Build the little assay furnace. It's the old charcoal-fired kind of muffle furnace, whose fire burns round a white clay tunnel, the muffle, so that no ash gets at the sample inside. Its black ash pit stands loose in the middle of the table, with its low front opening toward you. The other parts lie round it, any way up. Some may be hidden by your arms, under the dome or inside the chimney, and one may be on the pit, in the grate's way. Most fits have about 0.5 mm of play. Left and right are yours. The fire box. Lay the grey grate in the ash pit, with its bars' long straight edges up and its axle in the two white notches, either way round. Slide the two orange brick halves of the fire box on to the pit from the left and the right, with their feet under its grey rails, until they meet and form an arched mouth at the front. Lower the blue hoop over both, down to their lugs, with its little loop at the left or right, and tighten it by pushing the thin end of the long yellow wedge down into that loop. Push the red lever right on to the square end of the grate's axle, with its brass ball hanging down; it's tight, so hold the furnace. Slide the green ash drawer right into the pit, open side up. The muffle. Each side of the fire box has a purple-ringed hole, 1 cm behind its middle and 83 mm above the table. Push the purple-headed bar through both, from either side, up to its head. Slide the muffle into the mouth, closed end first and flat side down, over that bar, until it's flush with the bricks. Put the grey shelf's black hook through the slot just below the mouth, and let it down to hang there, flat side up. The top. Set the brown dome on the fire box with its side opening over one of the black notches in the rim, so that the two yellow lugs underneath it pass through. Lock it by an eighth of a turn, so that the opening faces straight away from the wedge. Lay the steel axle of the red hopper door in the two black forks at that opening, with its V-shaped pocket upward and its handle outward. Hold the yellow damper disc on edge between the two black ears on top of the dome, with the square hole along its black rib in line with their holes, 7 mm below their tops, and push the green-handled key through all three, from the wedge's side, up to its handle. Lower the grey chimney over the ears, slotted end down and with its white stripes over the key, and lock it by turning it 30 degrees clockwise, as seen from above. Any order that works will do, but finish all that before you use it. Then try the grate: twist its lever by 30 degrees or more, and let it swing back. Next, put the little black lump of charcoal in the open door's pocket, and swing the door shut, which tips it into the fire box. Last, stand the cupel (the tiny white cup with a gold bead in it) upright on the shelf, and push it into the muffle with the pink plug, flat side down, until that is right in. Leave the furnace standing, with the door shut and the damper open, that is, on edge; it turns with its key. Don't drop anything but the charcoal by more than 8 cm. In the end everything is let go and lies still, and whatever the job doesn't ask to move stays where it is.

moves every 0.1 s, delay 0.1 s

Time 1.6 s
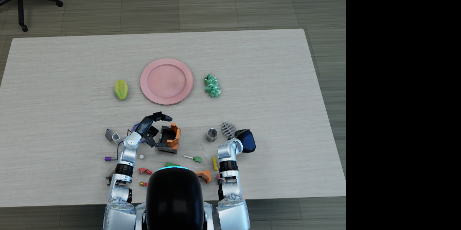C567 R560761335461571559585503553024e545719275 L491735332595525481519502598094e453719271

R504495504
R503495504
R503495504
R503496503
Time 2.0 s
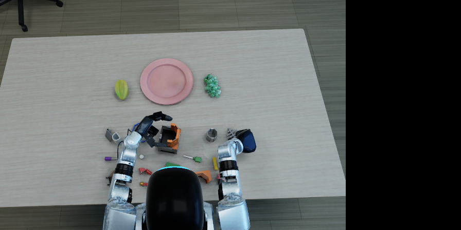C567 R561761335462571560585501552024e545719275 L491735332595525481519502598094e453719271

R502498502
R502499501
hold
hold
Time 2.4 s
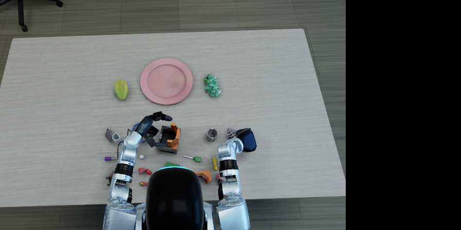C567 R561760336463571560585501552024e546719274 L491736333595525481519502598094e452718271

hold
R510494486 L477496497500500502500
R520489472500501501500 L453492493500500503500
R525489462 L434491483501500505500
R521493462 L431491475502499505500
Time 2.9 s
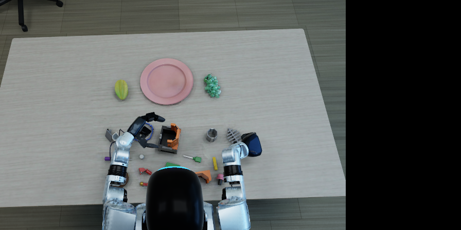C567 R568758327464572560586501551024e549720269 L478735330593531481519504598094e446717267

R512501476 L432491467503500506500
R505507491 L432491465504500507500
R499507500 L435492464504499507500
R499507497 L437493463505499508500
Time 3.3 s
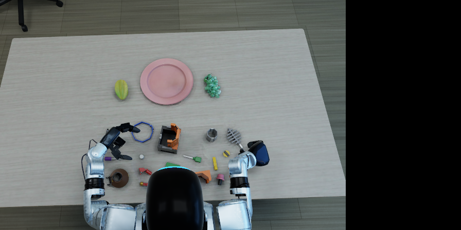C567 R571759322463571560585500552024e552721262 L455734317589540480519505598094e435714257

R500503498 L450494471504498506500
R500502497 L461494479504498505500
R500503497 L478495490503498502500
R499502497 L487497495
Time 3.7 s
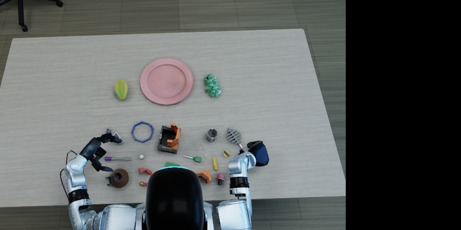C567 R571759322463570561586500552024e552721261 L442734308587547482519503598094e431710250

R500502497 L493498498
R499502498 L494498498
L494498498
L494498498
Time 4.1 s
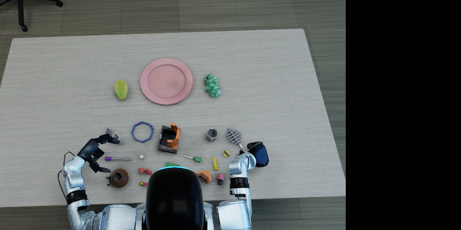C567 R571760322463570561586501551024e552721261 L442733308587547483519502598094e430710250

L495498498
L497499499
hold
hold
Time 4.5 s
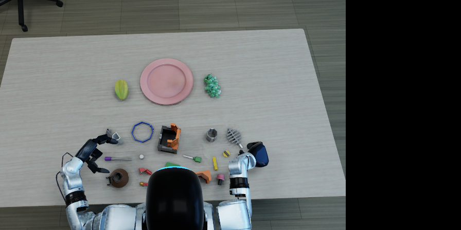C567 R571760322463570561586501551023e552721262 L441733308587547484518502598094e430710249

hold
R497506505
R494512511
R493515512
R494513511
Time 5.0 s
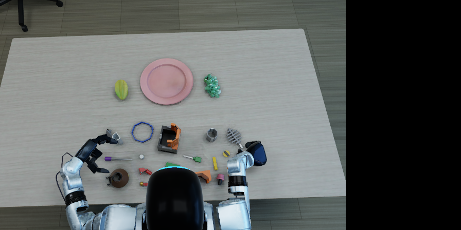C567 R569763324463570561586501551023e550721263 L441733308587547484517502598094e430710249

R497508506500500500478
R498503503501500500478
R499500502501500500486
R499500502
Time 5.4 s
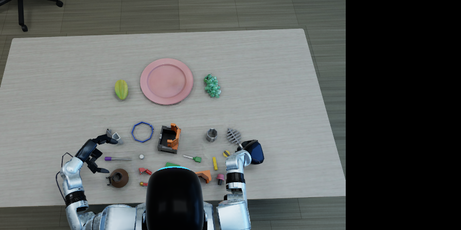C567 R568765325463570561586501551006e549721265 L441733308587547484517502598094e430710249

hold
hold
hold
hold
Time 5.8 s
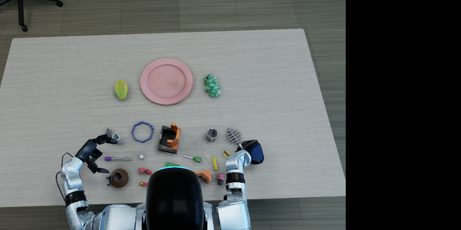C567 R568765326463570561586501551006e549721265 L441733308587547484517502598094e430710249

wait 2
R500491500
R500483500
R500470500
R502463498
R502468497
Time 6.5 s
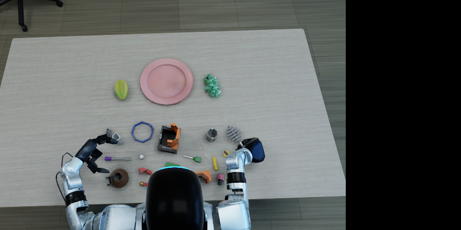C567 R568757326462569562586501551006e551721265 L441733308587547484517502598094e430710249

R501478497
R500490498
R502495499
R502497500
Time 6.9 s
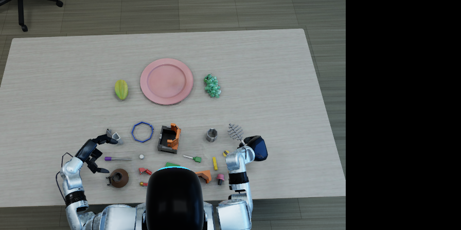C567 R568752325462570561586502551006e553720266 L441733308587547484517502598094e430710249

R502497500
R503497500
R503497500
R502499500
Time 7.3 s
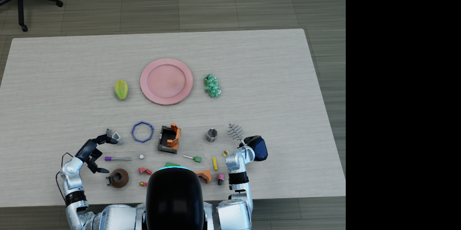C567 R568751326462570561586502551006e553720266 L441733308587547484517502598094e430710249

hold
hold
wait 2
L505493514499500497500
L511487527498501494500
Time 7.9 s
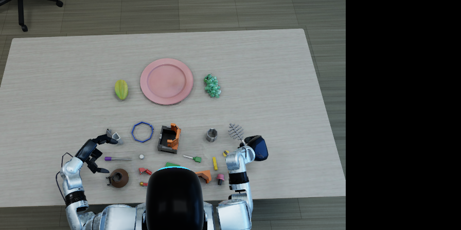C567 R568751326463570561586501551006e553720266 L441732309587546484517502598094e431710252

L532490535497501492500
L550499534496501491500
L564506531496501492500
L568508530497502493500
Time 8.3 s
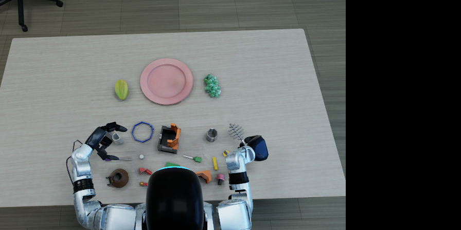C567 R568751326463570561586501551006e553720266 L455730322592535483518501598094e435712260

L569510526497502494500
L570511523498502495500
L567513517498502497500
L564513512498502498500
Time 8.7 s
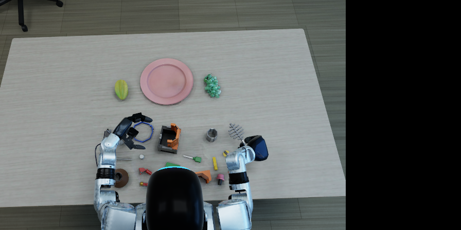C567 R568751326463570561586501551006e553720266 L478732331595526482518502598094e445717268

L548511506
L536508501
L520504499
L514499499502502501500
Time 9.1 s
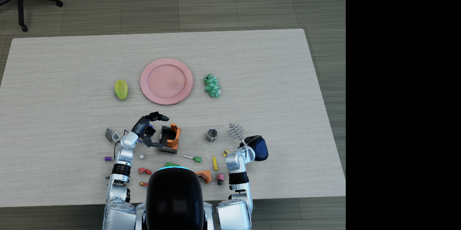C567 R568751326463570561586501551006e553720266 L489736332595525482518504598094e451718271

L509497500502502501500
L508497500502503501500
L508497499501503501500
L508497499502503500500
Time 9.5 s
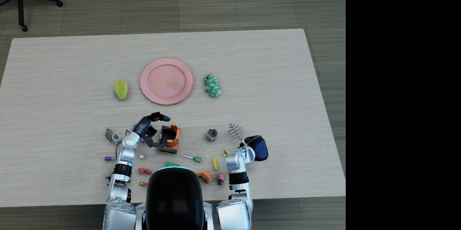C567 R568751326463570561586501551006e553720266 L490736332595526481518504598094e452718271

L506497500
L504497500
L503499500
hold
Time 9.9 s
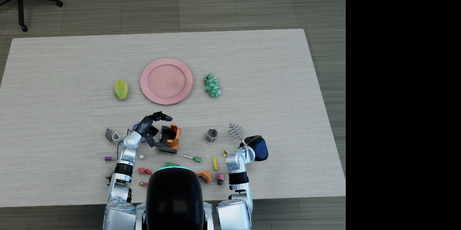C567 R568751326463570561586501551006e553720266 L491736332595526480520503598094e452718271

hold
hold
hold
L508502499
L515504498
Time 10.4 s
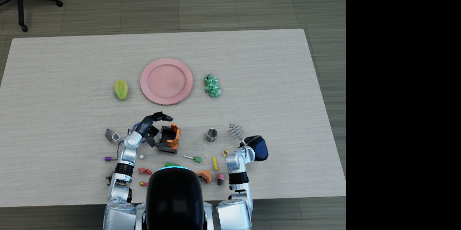C567 R568751326463570561586501551006e553720266 L492736332595526480520502598094e453719271

L517505497
L514505498
L508503498500500501460
L503502499499500501460
